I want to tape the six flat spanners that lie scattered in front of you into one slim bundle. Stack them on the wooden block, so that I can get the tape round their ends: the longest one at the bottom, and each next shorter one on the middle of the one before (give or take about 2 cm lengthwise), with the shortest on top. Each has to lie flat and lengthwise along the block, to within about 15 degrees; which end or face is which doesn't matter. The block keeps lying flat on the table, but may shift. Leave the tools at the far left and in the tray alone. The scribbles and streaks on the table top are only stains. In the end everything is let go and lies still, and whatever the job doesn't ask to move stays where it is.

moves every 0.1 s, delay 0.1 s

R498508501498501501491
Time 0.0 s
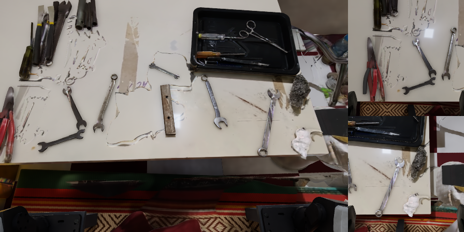C567 R587564309498588547600499505098 L405561304499588547600498507098

R496516502497503501491
R494530503494505502486
R491538504493507503490
R493529501494507503495
R493529501495508502490
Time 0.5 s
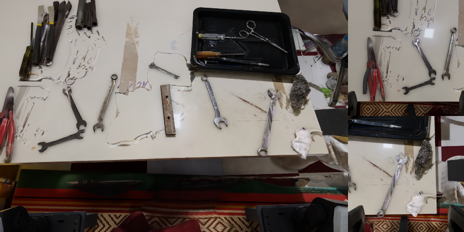C567 R585575310497592539600502502080 L405561304499588547600498507098

R492532504496508502490
R490536503495508502495
R490537502494509502490
R490539503494509502490
R491539503493509502495
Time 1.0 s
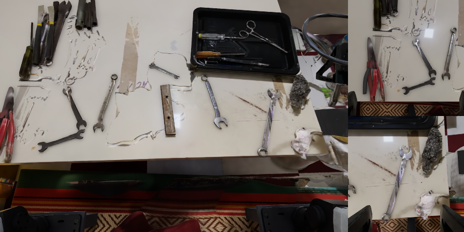C567 R581588312498594535600504495062 L405561304499588547600498507098

R491542503492509502490
R491543503493510501490
R491541502493509501495
R492542501493509501490
R494543502493509501490
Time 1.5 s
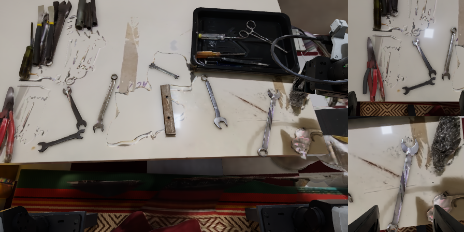C567 R577605314498596527599506486047 L405561304499588547600498507098

R494540500493509501495
R495542498491510501500
R495540499492510500500
R497533498493508500500
R498529496493508500500
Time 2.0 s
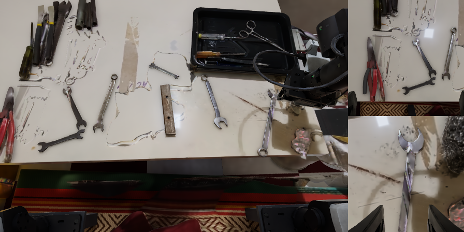C567 R575621315499599517597505477043 L405561304499588547600498507098

R500525497495507500500
R500525497494507500500
R500518496495505499500
R500515498497505499500
R500514498498504499500
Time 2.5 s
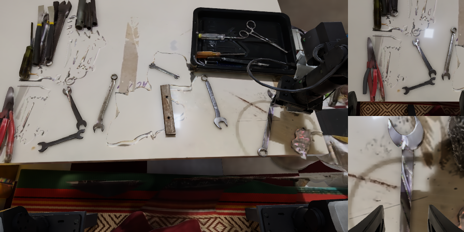C567 R575627315499599512595505471043 L405561304499588547600498507098

R499516497497504499500
R499516496496503499500
R499512497497503499500
R500512497
R500512497
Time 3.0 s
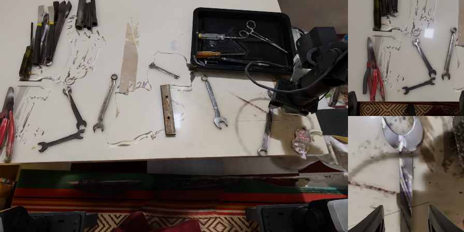C567 R575631315499599510595504468043 L405561304499588547600498507098

R500513496
R500510496
R500507497
R500506497
R500505497
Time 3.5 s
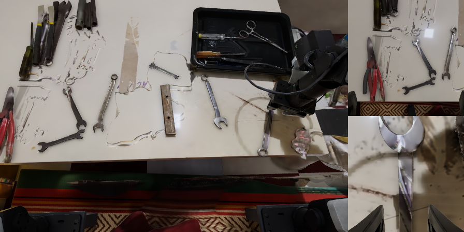C567 R575633315499600510594504467043 L405561304499588547600498507098

R500505497
R500505497
R500505498
R500503499
hold
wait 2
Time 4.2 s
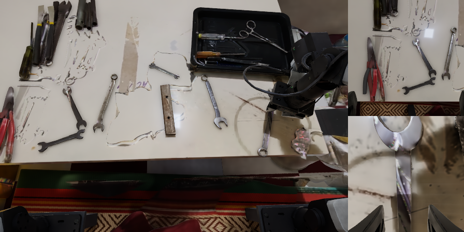C567 R575634314500600509594503466043 L405561304499588547600498507098

R496502493
R492505486498499500500
R493503487
R494499491
R495498492501501500500
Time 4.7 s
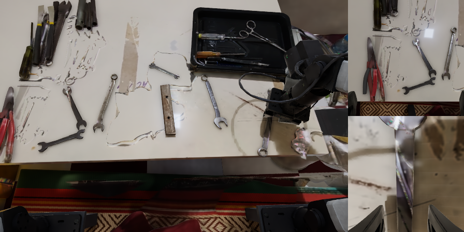C567 R573638309501600505595501467043 L405561304499588547600498507098

R496497495
R498498500501501501500
R500500503500501501500
R500502503
R500505503498500500500
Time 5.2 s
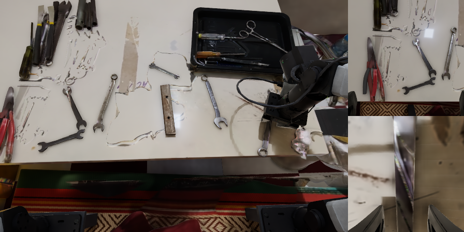C567 R572639307501600503594500467043 L405561304499588547600498507098

R500506503
R500505503498500500500
R500507503497500500500
R500509503497500500500
R500509502
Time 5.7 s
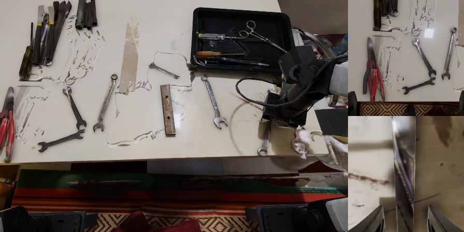C567 R572640307501600501594499467042 L405561304499588547600498507098

R500509502
R500508502
R500509502
R500509502
R500509502
R500509502
R500509502
R500509502
R500508502
R500509502
R500509502
R500509502
R500503502498500500460
R500498502498500500460
R501498500497500500483
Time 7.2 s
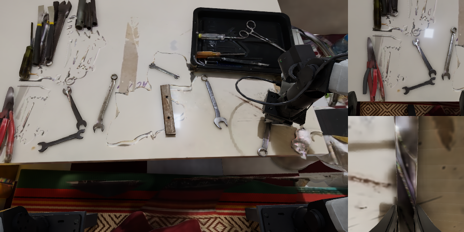C567 R572640308501600501594500467015 L405561304499588547600498507098

R501498501498500500486
R500488501498500501486 L505507502498501500492
R500479501499500501486 L510514505497502501492
R493470505501499501490 L518524509495502501488
R486462511504497501490 L521529512494502501491
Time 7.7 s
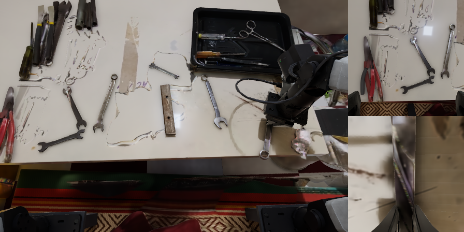C567 R572638305502600494594496467015 L409565305501589545600498503087

R484462516507497502490 L517525510495500501495
R478462517508497502490 L517526510495499501491
R474464515507497502490 L520527512496499501492
R469463513506496502490 L523531513495499501500
R477468514507498503490 L516523509495498501500
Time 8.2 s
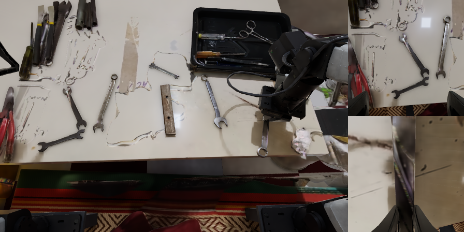C567 R563628306503600495597496474015 L419577310502592538600499497075

R473475513507498503490 L516523509495498501491
R466480511505498503490 L518525512497498501491
R457480511505497503490 L524531514495499501495
R468484511504499503490 L516524508495499501500
R469489509502499502490 L516524509496499501492
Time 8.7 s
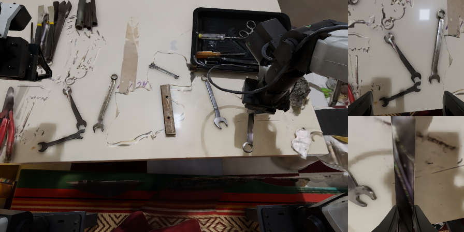C567 R550623309502600500598498480015 L427588314502595531600500495067

R465491508501499502490 L519525511497499501492
R456491510502497502490 L525531513495500501500
R468490508502498503490 L517525509495499501500
R468489508502499503490 L517524509496499501491
R464489509502498503490 L519525511497499501491
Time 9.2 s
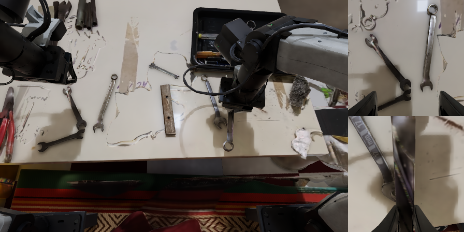C567 R538624310502600499599498485015 L435597319502596526600500493055

R454490510502497503490 L524532512495501501495
R467491507502498502490 L516526507495500502500
R468491507502498503490 L513525506496499501492
R464490508502498503490 L514525508497500501492
R455489509502496503490 L516532508495501501500
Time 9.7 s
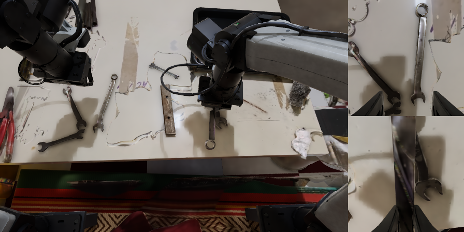C567 R523624311501600500600499490015 L442608323502598522599500490043

R452490508502496502490 L515535506493502501500
R453490508502496502490 L512533505494501501500
R456490509502496503490 L511528505495502500500
R458490509502496503490 L509527503494502500500
R461491508502495503490 L507527501494503499500
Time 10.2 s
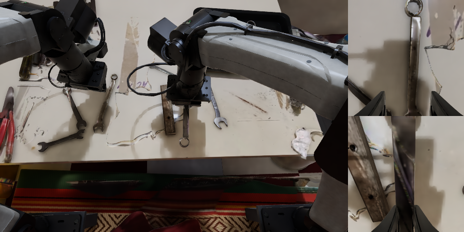C567 R505624313501600501600499498015 L445621325500599512599502487043

R470491507502496503490 L506520502496503499500
R476496505502495502490 L506516501497504498500
R481499505501495502490 L505516500497503498500
R484499505501495502490 L504515500497503499500
R490501504501494502490 L502514498497502499500
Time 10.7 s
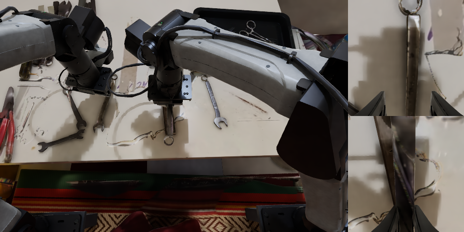C567 R496626314501600501600499503015 L446628326500600508599501485043

R493500504502494502490 L502512499
R495500504502493502490 L502510499
R496501503502494502490 L502509499
R499504500501494501490 L502507499
R500506500500495500490 L502506499
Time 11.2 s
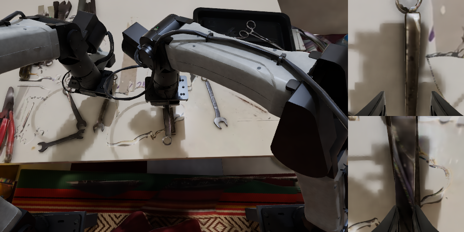C567 R495628314499600502600501508015 L447630325500600507599501484043

R500504500500495500490 L502505500
R499502501501496501490 L502505499
R500503500500496501490 L502505499
R500501500500497500490 L501504499
R499498501 L501503500
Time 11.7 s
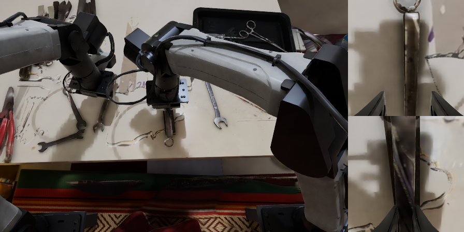C567 R495631314499600502599500510015 L447631325501600507599500484043

R498497502 L501501500
R498497502
R498497502
R498497502
R498497502
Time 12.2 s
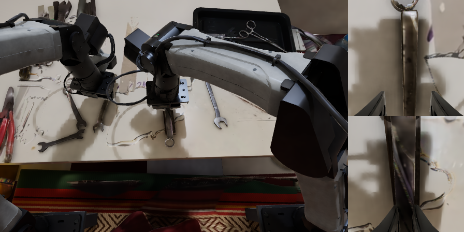C567 R495631314499600502599500512015 L447631325501600506599500483043

R498497502
R498497502
R498497501
R499497501
hold
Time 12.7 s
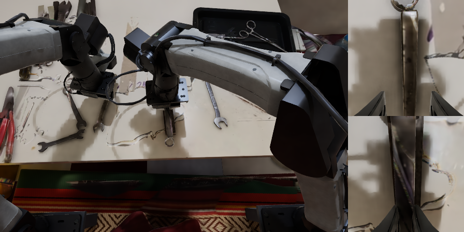C567 R494630315499600503599501513015 L447631325501600506599500483043

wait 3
R501502499 L500503495499501501500
R502504498499499500490 L500507491
R504505497 L500508489498502501500
R504508496 L500509490497502501500
R504510496498499498490 L501507495497501501500
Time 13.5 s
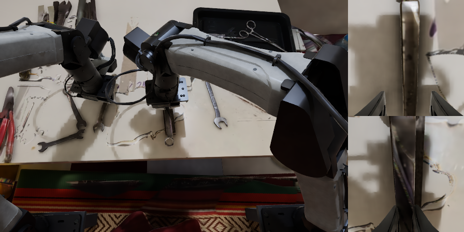C567 R494630315498600503599501513015 L447633323501600505598500483043

R506511495498499498490 L501509496497501501500
R505513495497499497490 L501511496496501502500
R506515495497500497490 L501510497497501501500
R505514495497500497490 L502507499
R505512496497500498490 L502506499498501501500
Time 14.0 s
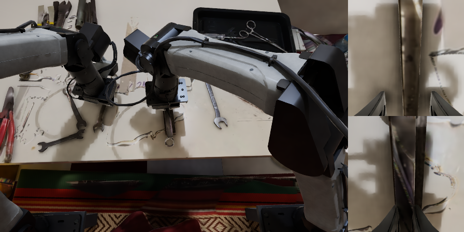C567 R494632315500600502599500514015 L447636323500600502598500483043

R504510496498500498490 L502508499497501501500
R504509496 L502508499
R504508496 L502508499
R504508496 L502508499
R504508496 L502508499
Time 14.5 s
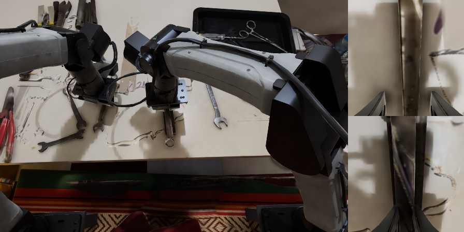C567 R495633315500600502599500514015 L447636323500600501598501483043

R504508496 L502507499
R504508496 L502508499
R503506497 L502508499
R502503499 L502508499
R500501500 L502508499
L502508499
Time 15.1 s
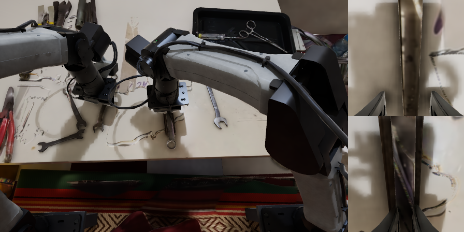C567 R496635314501600500599498514015 L447636323500600501598501483043

L502508499
L502508499
L502508499
R500500500500500500532 L502503499498501501460
R500500500500500500532 L502498499498501501460
R500500500500500500523 L502498499498501501481
L502499500499501501487
R500491500501500502500 L502499500499501501487
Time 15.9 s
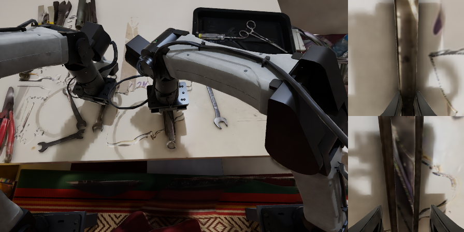C567 R496635314502600500599498514046 L447636323500600501598501482014

R500482500502500503500 L502499500499501501487
R500471500502500503500 L502499500
R500460500502500503500 L502499501
R506452503503499504500 L502489501
R508447508505499506500 L501480501
R521455510505498506500 L508470501502499499490
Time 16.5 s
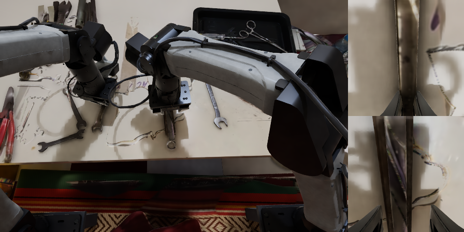C567 R498629312503600499599497515046 L447635321498600496598501482014

R532466513504498505500 L516462505504498498490
R531477509502499503500 L515466506506498498490
R532485508501498502500 L520465507507495497490
R535488506501497502500 L523463503507493497490
R540486506501497502500 L528459503507492497490
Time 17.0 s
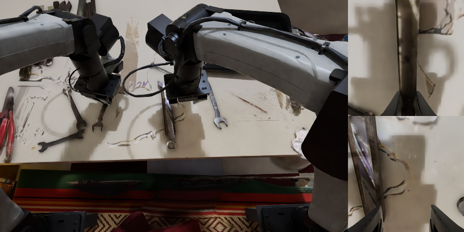C567 R510625315503600499599497517046 L453628320497600494598502481014

R543484509502497503500 L535462501508492497490
R543484509503496503500 L538465500507491496490
R542485507502496503500 L539470498507490496490
R542486507502496502500 L540477497506489496490
R542487507502496502500 L541484495504489497490
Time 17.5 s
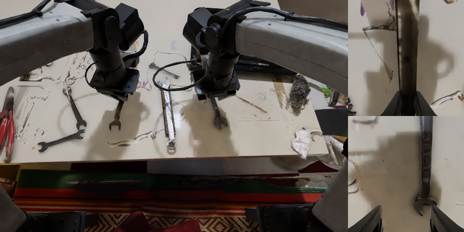C567 R528624318503600498598498518046 L468619317498600498599502485014

R539488506502496502500 L538489495503489497490
R536488506502496502500 L539494495502489498490
R533488506503495502500 L539496493501489498490
R527488505503496502500 L536495495501490498490
R523488504503496502500 L534495495501489498490
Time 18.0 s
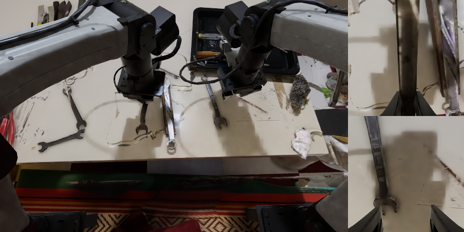C567 R543623320503600497598498521046 L484618313499600499600501490014

R519489503503497502500 L532494497501489497490
R514489502502498502500 L524495498502490497490
R509489501502499502500 L519500498501490497490
R504489501503499502500 L516503500501490498490
R503489500503500502500 L513503501501491498490
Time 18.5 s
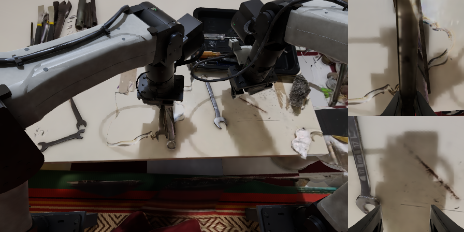C567 R547623321503600497597498524046 L493619311499600499600501498014

R503489500503500501500 L509505502501492498490
R503488500503501501500 L506504503502492497490
R503490501 L503506503502493497490
R502494500 L500507500500494499490
R501499499 L497508497499494500490
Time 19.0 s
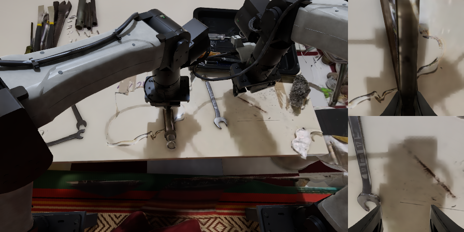C567 R548620322501600500597499524046 L496621312501600501600499504014

L498508498499494500490
L497510498499495500490
L497509498499496500490
L497509497499496500490
L497507498499496500490
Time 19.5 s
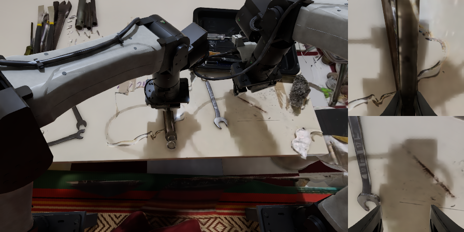C567 R548620322501600500597499524046 L496623312501600501600499506014

L497505498499497500490
L498503498499497500490
L497503498499497500490
L498503498499497500490
L498503498
L498502498
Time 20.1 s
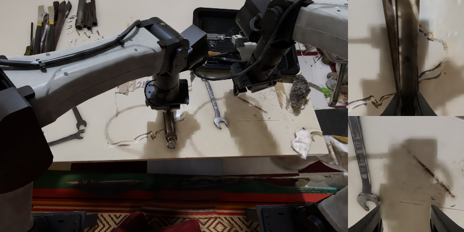C567 R548620322501600500597499524046 L496624312501600501600499507014

L498501499
hold
L500498501
L500498501
L500498501
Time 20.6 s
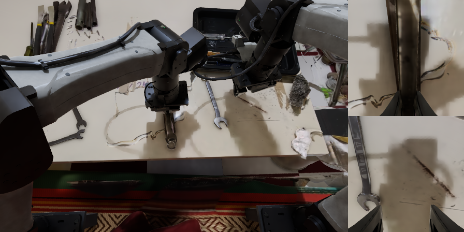C567 R548620322501600500597499524046 L495625311501600500600499509014

L500498501
L499498501
L499498501
L500498501
L500498501
L500498501
L501500499
L502503498500501501490
L502506498
L502508498498501502490
L502508497
L502510497498501502490
L502512498498501502490
L502513498497501503490
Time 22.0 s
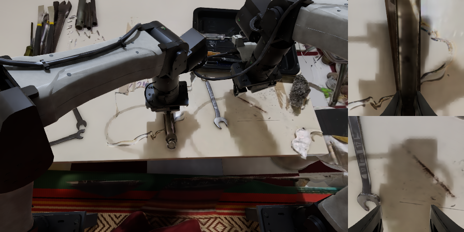C567 R548620322501600500597499524046 L495626311501600500600499509014

L502514498497501503490
L502511498498501502490
L503506500
L503504499
L503504499
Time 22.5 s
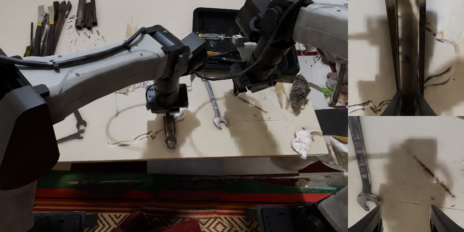C567 R548620322501600500597499524046 L495629311499600498600501509014

L503504499
L503504499
L503504499
L503502500
L503500501
L503498502
L502498501
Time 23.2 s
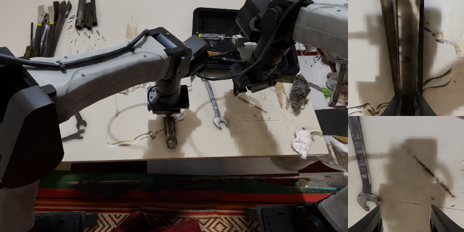C567 R548620322501600500597499524046 L496630311499600498600502508014

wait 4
L498501498500501500490
L498502496500503500490
L497502495500503501490
L496502495
L496502496
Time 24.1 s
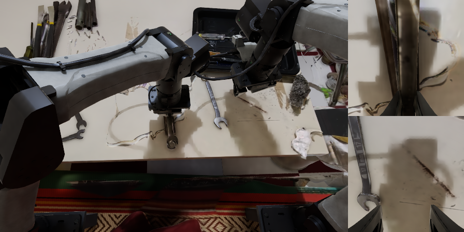C567 R548620322501600500597499524046 L497629311499600498600501507014

L495502496
L495502496
L497501497
L498498498
L498498498
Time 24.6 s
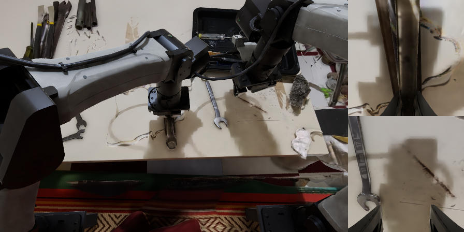C567 R548620322501600500597499524046 L496630310498600498600502506014

L498498499
L498498499
L499498499
hold
hold
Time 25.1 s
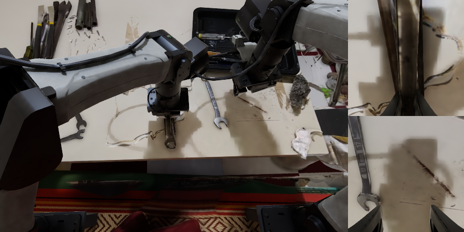C567 R548620322501600500597499524046 L496630310498600498600503505014

hold
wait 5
L500499501500500499533
L500499501500500499533
L500499501500500500523
L500499501
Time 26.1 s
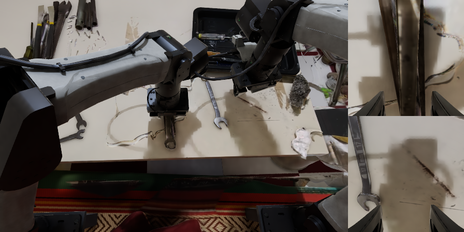C567 R548620322501600500597499524046 L495630309498600497600502505045

L501499502
L501499502
L501490502502500498500
L501481502503500496500
L501471502503500496500
L500467501
L493473503501498499500
L490476507502496498500
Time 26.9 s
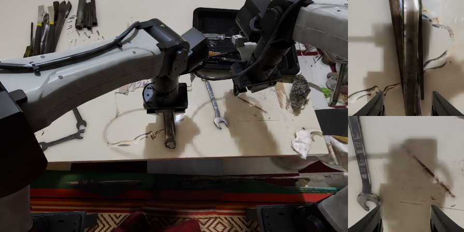C567 R548620322501600500597499524046 L495621308499600499600501505045

R486503503 L480483509503495498500
R472507507501500501500 L471489510503493499500
R466508510 L469498507501493501500
R463512512502500502500 L465503507500494501500
R463514515504501502500 L461505507500494502500
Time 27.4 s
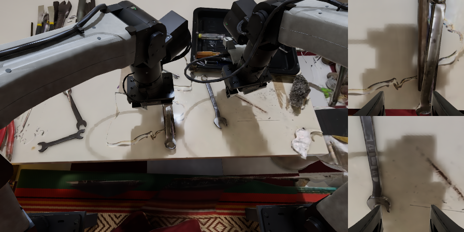C567 R541623322502600499597499525046 L485616310502600501599498514045

R464515515504501502500 L457504507501495502500
R474515512504501502500 L457502508501495501500
R485514509504501502500 L456502507501496501500
R493513507503501502500 L457503507501496502500
R497516501 L457503507501497502500
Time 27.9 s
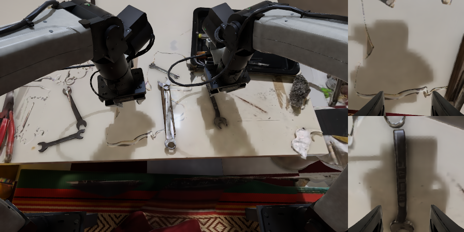C567 R532628326498600505597500524046 L467616312502600501597498524045

R498516499500500500500 L456504507501497502500
R498515499 L456504507501497502500
R498514498 L456504507501497502500
R498512499 L456504507501497502500
R497512499 L456504506501497502500
